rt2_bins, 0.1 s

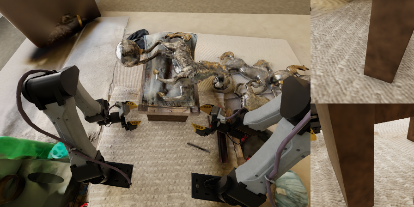R 279 -150 111, 35 93 -13, 93 -36 -6, 90. L 279 156 66, 36 -90 -25, -92 -39 10, 90. Camera 61 1 696, 42 9 -90, 12 -99 -5

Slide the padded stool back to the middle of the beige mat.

0 129 128 128 128 127 127 8 128 128 129 128 128 128 8
